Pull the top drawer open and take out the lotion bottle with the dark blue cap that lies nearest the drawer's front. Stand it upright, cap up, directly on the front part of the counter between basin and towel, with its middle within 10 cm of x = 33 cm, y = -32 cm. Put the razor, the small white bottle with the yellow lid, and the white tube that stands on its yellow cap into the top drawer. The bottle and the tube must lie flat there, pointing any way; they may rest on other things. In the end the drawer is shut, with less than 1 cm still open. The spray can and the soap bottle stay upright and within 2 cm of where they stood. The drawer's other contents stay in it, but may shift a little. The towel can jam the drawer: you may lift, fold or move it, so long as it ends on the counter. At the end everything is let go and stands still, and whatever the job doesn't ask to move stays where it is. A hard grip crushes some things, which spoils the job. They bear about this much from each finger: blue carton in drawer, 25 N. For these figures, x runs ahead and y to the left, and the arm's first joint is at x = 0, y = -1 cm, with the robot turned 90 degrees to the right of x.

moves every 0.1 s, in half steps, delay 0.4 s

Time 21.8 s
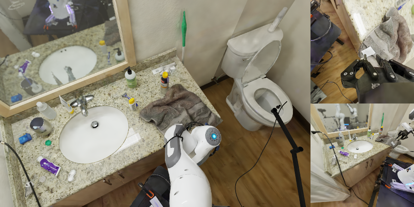C563 R540761337482593531498469595040e513636227

R509496511500506500500
R509496511
R507496509
R505498505
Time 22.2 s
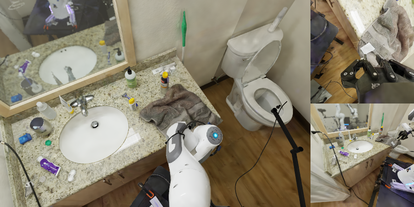C563 R543762339484594531504469595040e512637231

hold
hold
hold
hold
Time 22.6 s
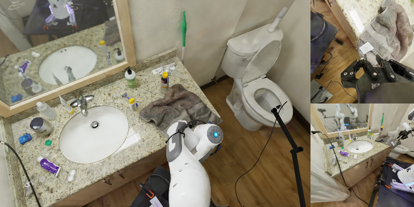C563 R544761340485594531506469595040e512637231

hold
R493520507
R487538514
R484560522
R483574528
R487570528499494494500
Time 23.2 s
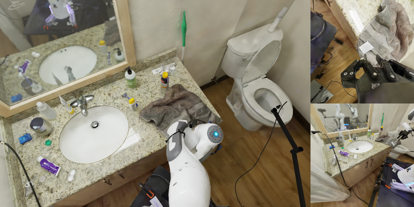C563 R544762340485594531507469595040e512637232

R493562527499494494500
R499548522499494494500
R502536520502494496500
R502530518502494496500
